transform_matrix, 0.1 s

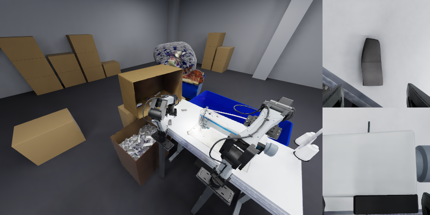R 277 -271 313, 49 0 -87, 1 -100 0, 98. L 208 319 93, 20 14 -97, 63 -77 2, 65. Camera -417 -184 792, 56 57 -60, 71 -70 0
right matrix: 0.870 0.007 0.493 0.277 0.008 -1.000 0.001 -0.271 0.493 0.003 -0.870 0.313; gripper: 0.098
left matrix: 0.749 0.632 0.197 0.208 0.618 -0.775 0.136 0.319 0.239 0.020 -0.971 0.093; gripper: 0.065

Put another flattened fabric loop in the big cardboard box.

left matrix: 0.753 0.633 0.180 0.204 0.617 -0.774 0.142 0.319 0.230 0.004 -0.973 0.092; gripper: 0.066
